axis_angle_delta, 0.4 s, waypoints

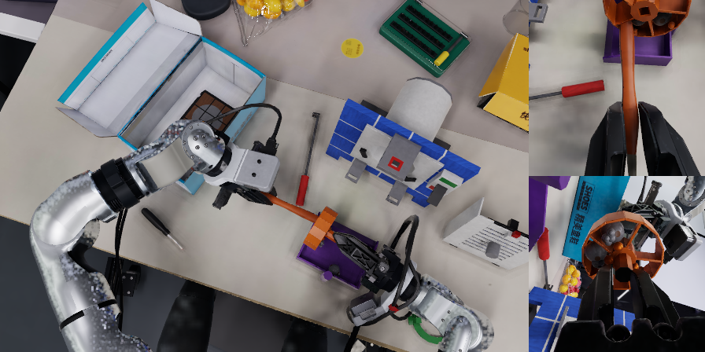R 279 -53 97, 20 98 -2, -39 10 92, 13. L 300 71 93, -1 -69 -72, -100 2 0, 12. Camera 140 12 807, 25 11 -96, 39 -92 0

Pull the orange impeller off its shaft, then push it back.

right position: -0.1 0.1 0.1; rotation: 0.76 -0.05 0.65 0.6; gripper: 0.0
left position: -0.3 0.4 0.2; rotation: -0.47 -0.15 -0.87 2.1; gripper: 0.0
